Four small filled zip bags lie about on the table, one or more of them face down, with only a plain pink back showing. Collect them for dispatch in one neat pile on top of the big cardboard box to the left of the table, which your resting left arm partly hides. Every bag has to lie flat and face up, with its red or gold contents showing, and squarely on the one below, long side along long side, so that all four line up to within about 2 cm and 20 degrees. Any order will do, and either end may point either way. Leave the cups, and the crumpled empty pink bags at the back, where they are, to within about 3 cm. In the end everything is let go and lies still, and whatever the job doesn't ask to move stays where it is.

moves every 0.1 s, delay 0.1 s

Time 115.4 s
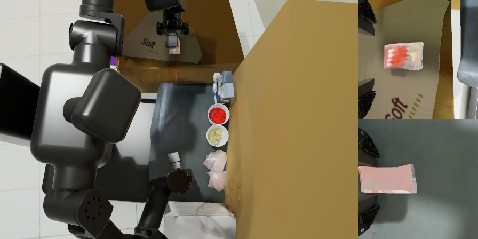C579 R501860245501600499597500525043e463742194 L492804411500599512400500499068e456664416

R497500501501499501490
R498500501501499500490
R498500500500500500495
R498500500500500501495
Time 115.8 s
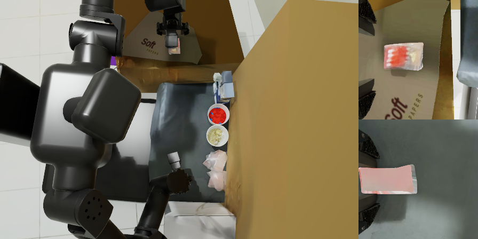C579 R501860245501600500597499526041e463742194 L492804411500599512400500499068e456664416

R497501501500500501495
R498501501500500500505
hold
R498500501
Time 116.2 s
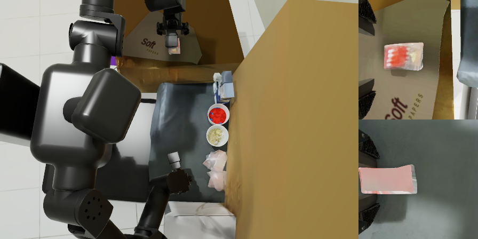C579 R501860245501600500597500525041e463742194 L492804411500599512400500499068e456664416

R498500501
R497500501
R497500501
R497501501
R498501501
R498501500
R498501501
R498500501
R498500501
R498499501500499501507
R497498501
R498492501502500501500
R498486501504501501500
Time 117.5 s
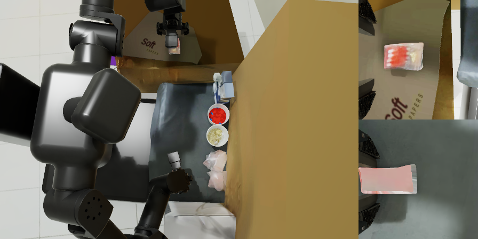C579 R500859245500600500597500526041e463741192 L492804411500599512400500499068e456664416

R500471501508501501500 L501498492496500501495
R500458505512501501500 L502496484492500501495
R502452510515503500500 L506490468483501500495
R502451517518503501500 L507486455475501501495
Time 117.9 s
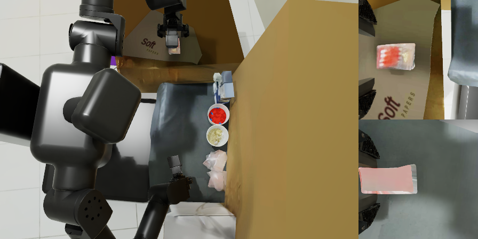C579 R500845246498599515598498522042e459734182 L493802402499600499400499500064e455663416

R501452523521503501500 L508484449472501501500
R503453524522503501500 L509484448471500501500
R502456528523504501500 L509484444470500501500
R504459530523504501500 L509484445470500501500
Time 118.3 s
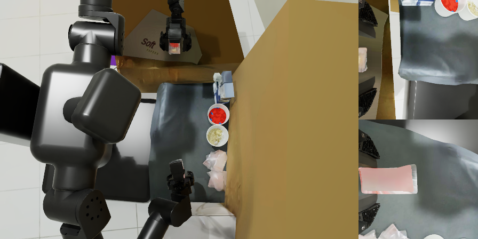C579 R501826256498589545599495516042e454727173 L496795380497591458400498502061e453666417

R502463532523504502500 L509485444470501501500
R503465532523504502500e486501497 L509485444470501501500
R502468531523504502500e486506501 L509484443469500501500
R501470532524505502500 L509483443469500500500
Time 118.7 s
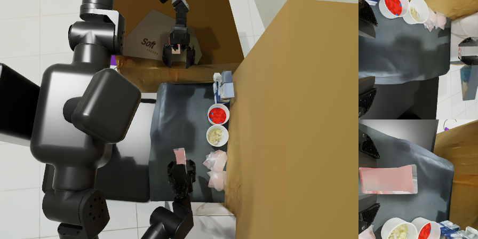C579 R502811270498569572599494508042e449726171 L499788357495564423400497504061e452684419

R502471534524505502500 L509484442469500500500
R501471534523504503500 L509483441469501501500
R502471534523504503500 L509483440470501501500
R502471533524504502500 L510483439470500500500
